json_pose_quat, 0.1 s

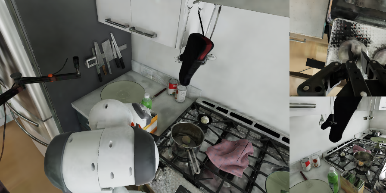R 265 122 47, 34 1 -94, 25 -97 8, 17. Camera -117 -214 892, 56 53 -63, 70 -72 2
{"arm": {"position": [0.265, 0.122, 0.047], "rotation": [0.017, 0.976, 0.129, 0.174], "gripper": 0.017}}

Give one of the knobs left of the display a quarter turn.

{"arm": {"position": [0.264, 0.122, 0.047], "rotation": [0.060, 0.906, 0.385, 0.164], "gripper": 0.000}}
